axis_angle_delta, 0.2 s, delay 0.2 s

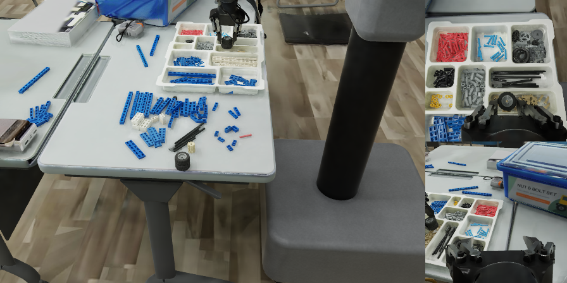R 290 -334 122, 78 19 -60, 23 -97 -1, 88. L 357 -129 44, 0 -34 -94, -100 1 0, 30. Camera 326 934 568, 5 -77 -64, -100 -7 0

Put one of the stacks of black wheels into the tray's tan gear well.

left position: 0.0 0.1 -1.0; rotation: 0.54 -0.56 -0.63 0.3; gripper: 0.0
